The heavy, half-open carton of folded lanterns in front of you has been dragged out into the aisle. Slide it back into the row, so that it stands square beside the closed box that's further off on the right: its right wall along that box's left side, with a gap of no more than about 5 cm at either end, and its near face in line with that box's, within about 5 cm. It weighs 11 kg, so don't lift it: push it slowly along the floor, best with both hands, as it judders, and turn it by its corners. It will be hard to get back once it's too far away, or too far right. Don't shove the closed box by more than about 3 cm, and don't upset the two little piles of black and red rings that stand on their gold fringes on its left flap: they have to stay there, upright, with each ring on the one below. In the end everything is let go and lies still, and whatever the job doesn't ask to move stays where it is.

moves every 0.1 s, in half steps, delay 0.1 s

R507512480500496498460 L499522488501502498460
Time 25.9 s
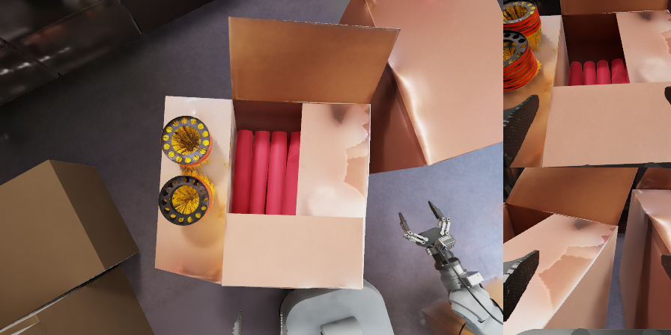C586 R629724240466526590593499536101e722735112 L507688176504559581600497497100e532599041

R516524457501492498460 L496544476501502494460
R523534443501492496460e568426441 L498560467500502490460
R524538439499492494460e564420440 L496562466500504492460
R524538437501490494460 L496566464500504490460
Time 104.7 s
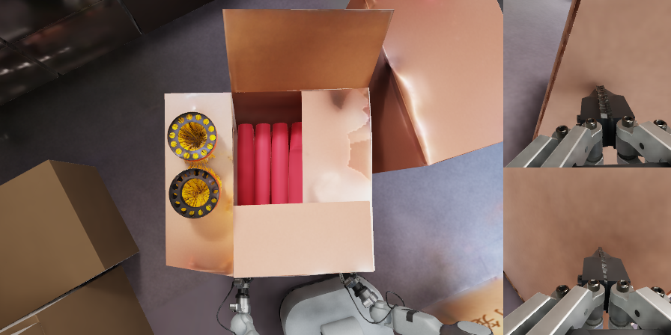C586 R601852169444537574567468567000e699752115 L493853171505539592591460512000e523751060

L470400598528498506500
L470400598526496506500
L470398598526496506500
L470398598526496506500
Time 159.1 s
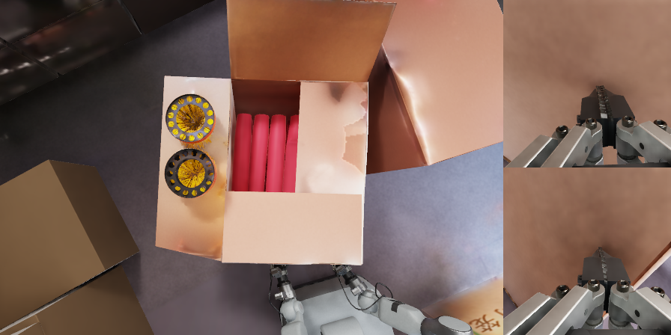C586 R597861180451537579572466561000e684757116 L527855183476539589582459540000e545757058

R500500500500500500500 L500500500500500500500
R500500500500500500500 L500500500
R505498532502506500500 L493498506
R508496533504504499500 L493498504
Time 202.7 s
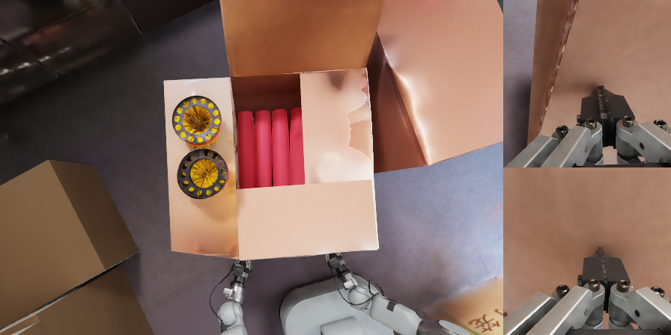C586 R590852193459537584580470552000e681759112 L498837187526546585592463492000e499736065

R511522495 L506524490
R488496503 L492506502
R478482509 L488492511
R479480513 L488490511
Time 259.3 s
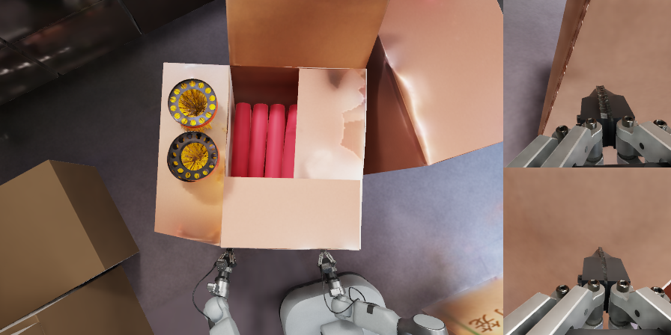C586 R588850190481531593590468529000e665760117 L478840192515549586593463505000e502739073

R538496497506502501500 L506538501498472500500
R544500504506502499500 L510538508500472498500
R546496512506504501500 L507536513500472500500
R525498519 L505522519500482500500
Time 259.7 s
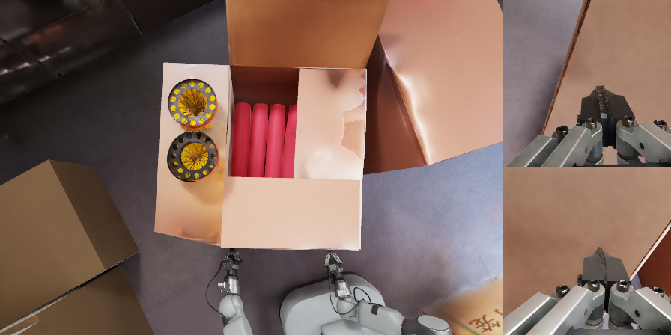C586 R596849190482526595591468526000e668760117 L479848193496551586590463525000e507744072

R509502522 L501504522
R496492526 L489488523
R490484525 L492482518
R486482520 L496480517
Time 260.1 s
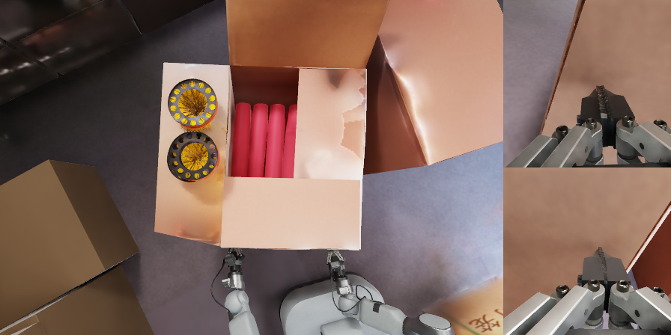C586 R597848194482526595591467526000e669760118 L480848197495551586589463528000e510746073

R486482520e504500499 L494476518
R490486517e501500496 L491460531506500501500
R493490514503500505500 L487442548515500503500
R493490514503500505500 L489444548515500503500
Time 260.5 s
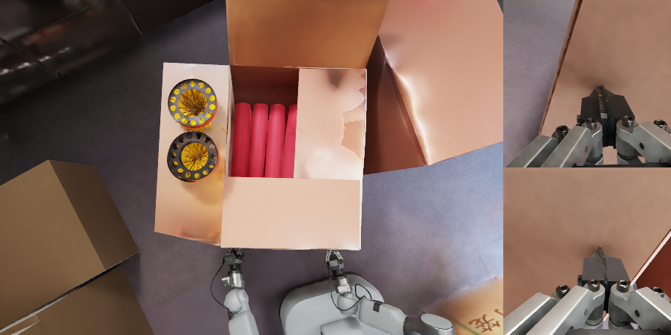C586 R595846195482526595591467526000e670760118 L480847198495552585589463528000e509745073

R490486519 L487424565519498502500
R485480524503500503500 L483402582525498502500
R483478525505500505500 L482398587525498502500
R483478525505500505500 L482392589527498502500e485490524
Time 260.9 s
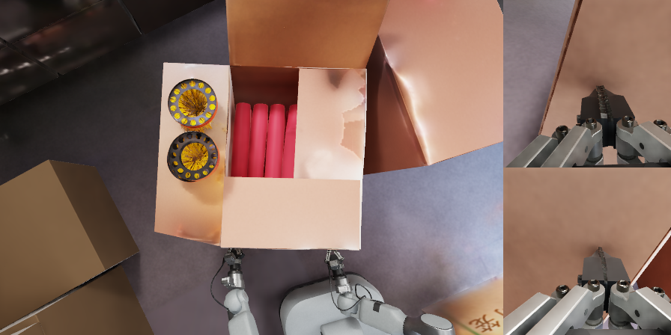C586 R595846195482526595591468526000e670760118 L480847198495551586589463527000e509745073

R481478525 L481390591527498502500e483490525
R481478525 L480392589526500506500
R479478525 L479388591526500506500
R479478525 L479388591528498504500
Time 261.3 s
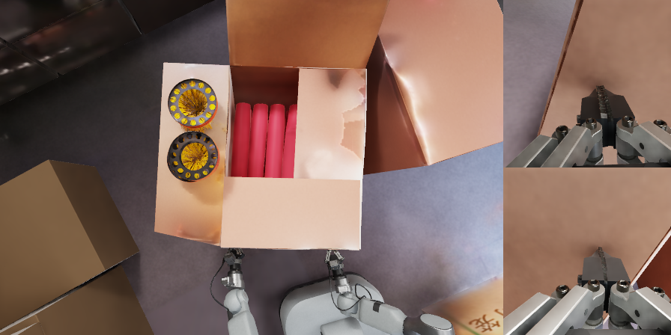C586 R595846195482526595591468526000e669760118 L480847198495552586589463527000e508744074

R479478525 L479390591528498504500
R479478525 L479390591528498504500
R479478525 L478390590528498504500
R500500500500500500500 L500500500500500500500
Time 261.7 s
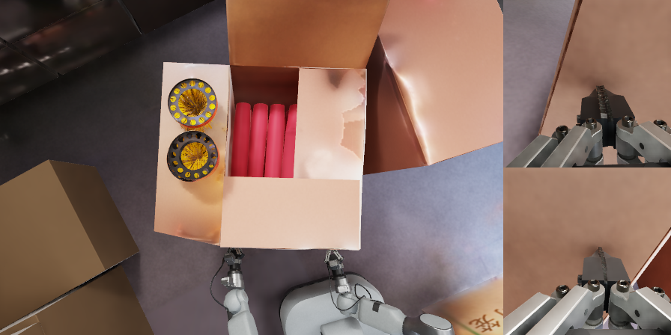C586 R595846195482526595591468526000e669760118 L480847198495551586589463527000e508744074

L500500500500500500500
L504494507
L503496505
L503496505
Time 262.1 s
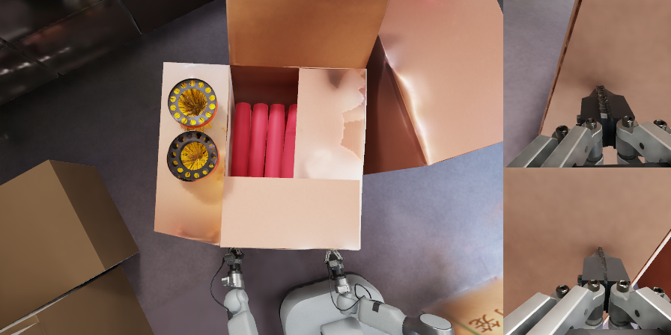C586 R595846195482526595591468526000e669760118 L480846198495551586589463527000e508744074

L503496505
L503494505
R499502494 L501500498
R497504488 L500506492
R496508484 L499510488
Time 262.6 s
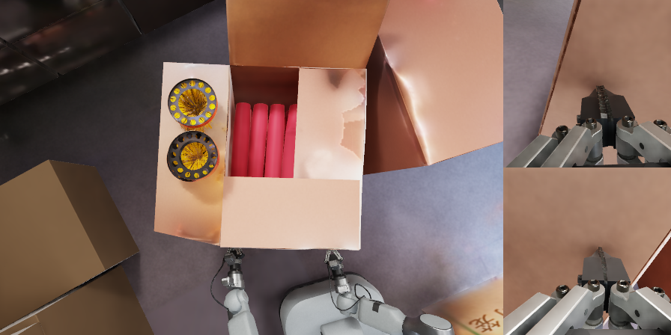C586 R594846194482525595591468526000e669760117 L480846198496550587589462526000e508745074

R498508484 L494512485
R498508484 L492512483
R498508484 L494512483
R496508484 L494512483
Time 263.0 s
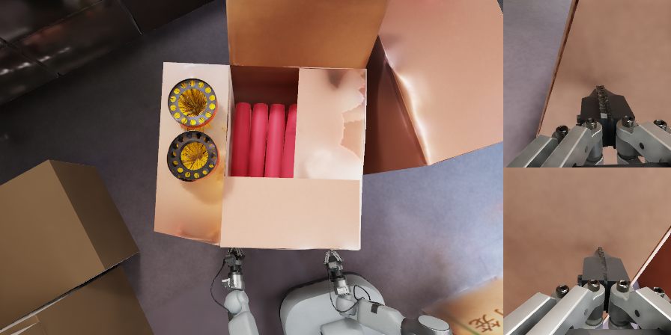C586 R594847193482525595591468526000e668760116 L480848196496550587589462526000e509745074

R499506486 L492510485
R500504490 L493506489
R499502494 L494504493
R499502496 L495502495
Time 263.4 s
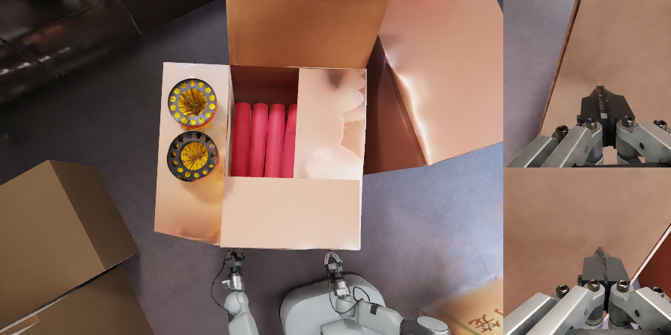C586 R594848191482525595591468526000e667760115 L480849195496550587589462526000e509745074

R499502496 L495502497
R499502496 L493502498
L493500498
L496498499
hold
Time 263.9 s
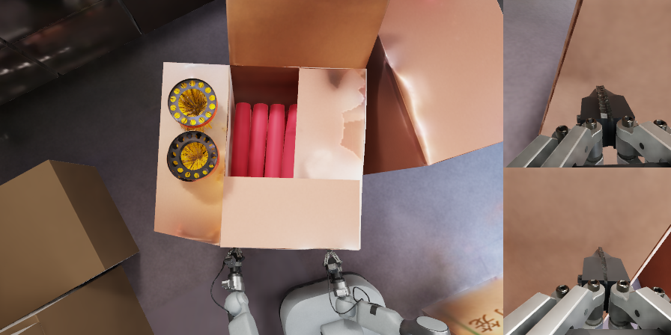C586 R594848191482526595591468526000e667760115 L480849195495550587589462527000e509745074

L495500497
L495500497
hold
hold
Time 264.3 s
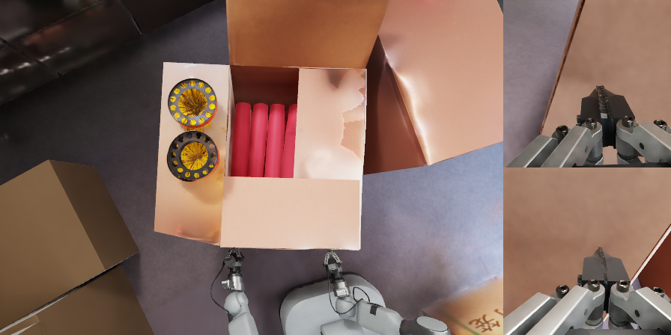C586 R594848191482526595591468526000e667760115 L479849194495550586589463527000e509745073

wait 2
L500500498
L501500496
R485508495496498499500 L502488491498514500500
R471516490493498498500 L503476487494526501500
R464516494493498498500 L492470492493530504500
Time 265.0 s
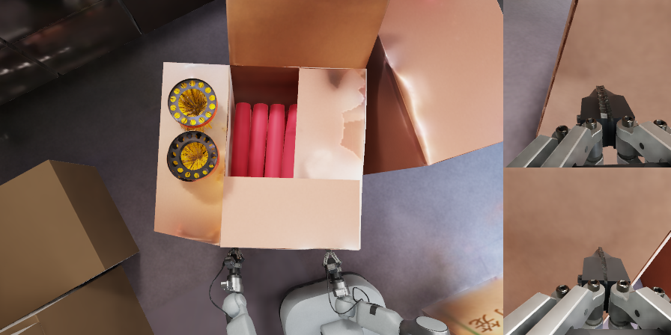C586 R591850189481528594591468527000e665761115 L479848192503552585591463520000e506743073

R464518503491496498500 L503468503494532501500
R467518508493496498500 L503470505494530501500
R469516509493498498500 L499470502494530501500
R466516512491498496500 L496470509494530501500
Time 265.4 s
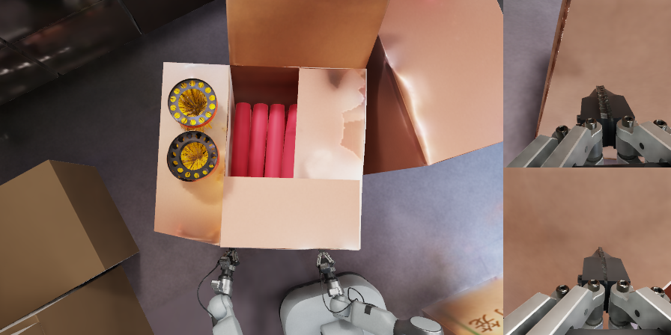C586 R583854188479534592589469532000e660761115 L481841192522555580593464499000e499737076

R468516520493498498500 L495472515493530504500
R482506529 L495482522497516503500
R499502531 L494494526
R501494529 L503498520
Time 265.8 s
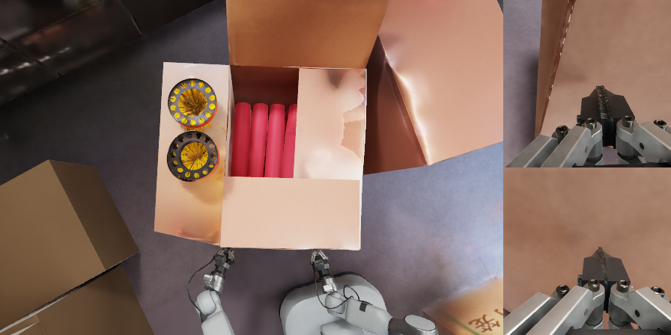C586 R579856192478537590589469534000e655760117 L479837195531558576593465489000e496734082

R491486523 L505490519
R487484522 L500486518
R487482522 L500484516
R490484519 L497472530504500501500
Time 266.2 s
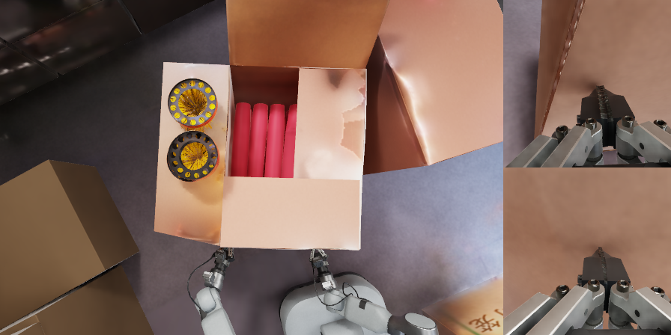C586 R576854195479537590588468534000e655760118 L480836198531558575593465489000e496734084

R492484516503500503500 L494454545512500499500
R487480522505500505500 L492438560516498500500
R480472527505500505500 L487420575521496501500
R474472529505500505500e487494524 L484412586523496501500
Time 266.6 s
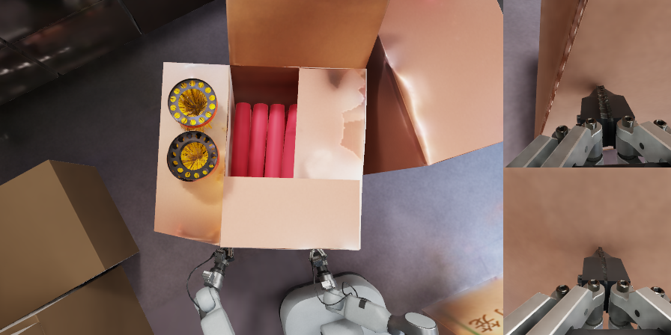C586 R576854195479537590589469534000e655760119 L480835198531558575593465488000e495733084

R468470530506500507500e480492529 L478404598526498498500
R468470530505498505500 L478406598524498498500
R470472530505498505500 L480408595525496500500
R500500500500500500500 L500500500500500500500
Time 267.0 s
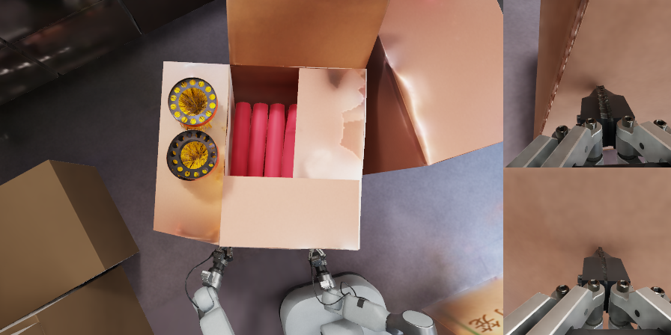C586 R575854196480538590589469533000e653760121 L479835198533558575593464487000e496733086

L500500500500500500500
R499498502 L498490511
R499498502 L500492510
R499498502 L500492510
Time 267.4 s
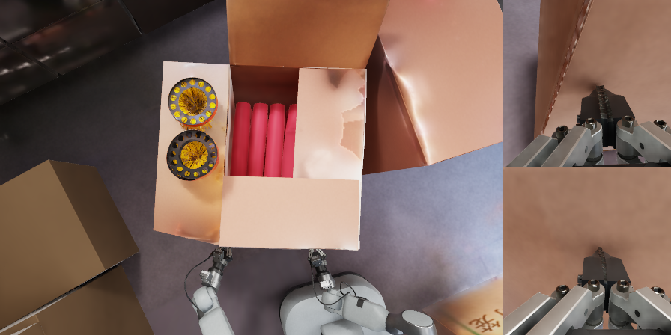C586 R575854196480538590589469533000e653759121 L478834198533557575593464487000e496733086

R499498502 L500492510
R497500495 L499498502
R495504489 L497502497
R496506484 L498506492
R497504488 L501512487
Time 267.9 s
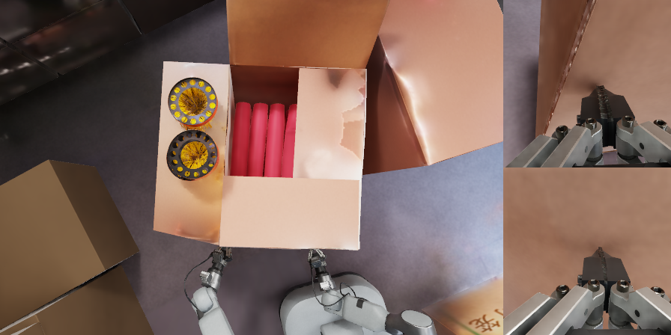C586 R575854193479538590589470534000e653759121 L477834198532557576593465486000e496734086

R496504493 L503514487
R496504493 L503514485
R496504493 L501512485
R499502494498500500500 L504512489
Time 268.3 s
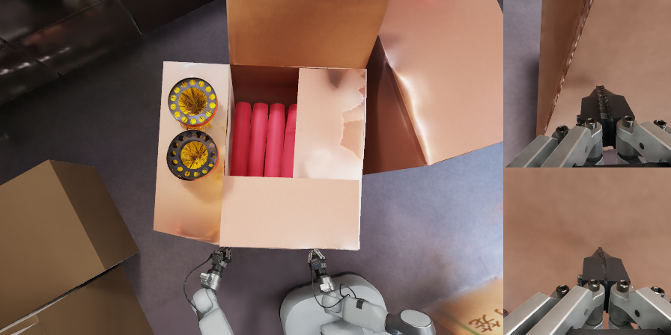C586 R574855192478538590589470534000e652759122 L477835196532556576593465486000e496734086

R499500496 L502508493
L505506497
R504502499 L503504497
R506504501 L503504497
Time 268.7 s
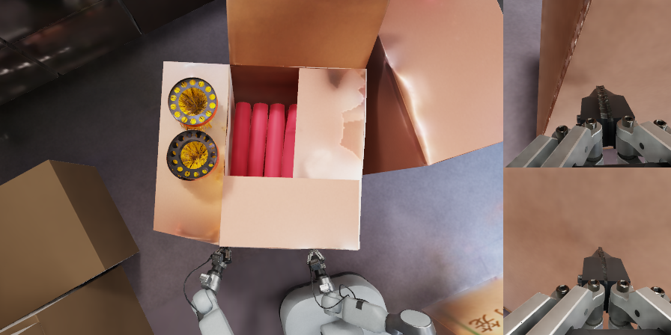C586 R573855191478539590589471535000e653759122 L477836195532557576593465486000e496734086

R506504501 L505504497
R504502499 L503504497
hold
hold
hold
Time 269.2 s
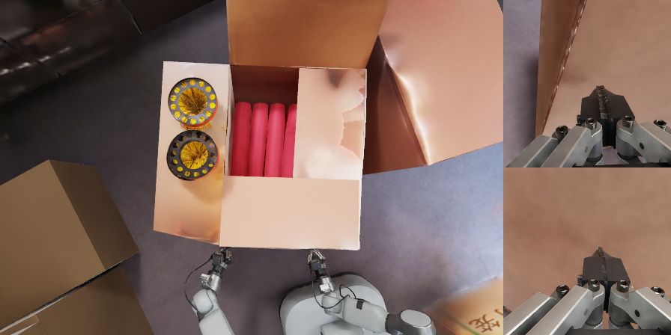C586 R574855191478539589589470535000e653759122 L478837195533557576593465487000e497734086

hold
R498502492 L498504492
R499506486 L499510486
R496506484 L498512484
R493504487 L499512486
R491502490 L497508488
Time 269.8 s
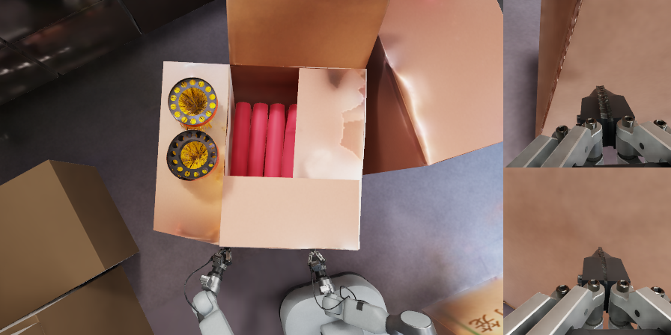C586 R574856189478540589589470535000e653759121 L477838193533557576593465486000e497735086

R493500487500498500500 L497508488
R494500491 L498506492
R495500495 L499504496
R493498498
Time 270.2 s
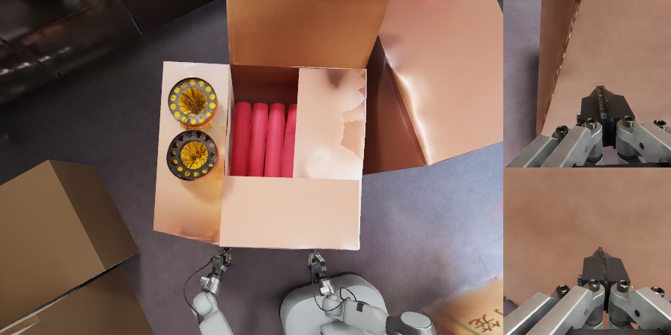C586 R574856188478540589589470536000e653760120 L477839191533557576593465486000e497735086

R493498498
R493498498
R496498499
hold
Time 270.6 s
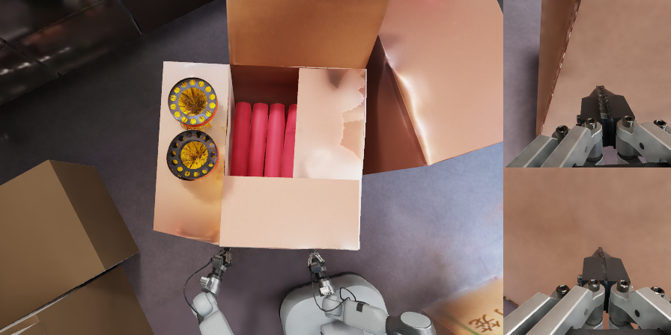C586 R574856187478540589589470536000e653760120 L477839191533557576593465486000e497735086

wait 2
R498502492 L500506492
R497504486 L499510486
R496506484 L498512482
R497506486 L496510484
